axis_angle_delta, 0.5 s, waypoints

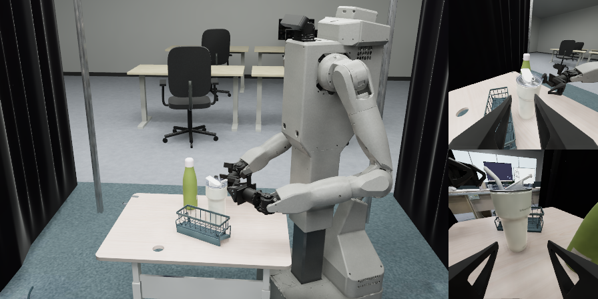R 419 -132 118, 69 71 -11, 71 -70 -1, 89. L 448 99 235, 36 -93 -2, -93 -36 3, 40. Camera 1021 1658 1012, -30 -89 -34, -95 32 0

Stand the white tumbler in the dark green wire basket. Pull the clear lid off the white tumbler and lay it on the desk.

right position: -0.2 1.6 -2.2; rotation: 0.14 -0.31 0.94 7.1; gripper: 8.9
left position: 0.1 -2.7 -0.5; rotation: -0.18 -0.21 -0.96 12.3; gripper: 4.0
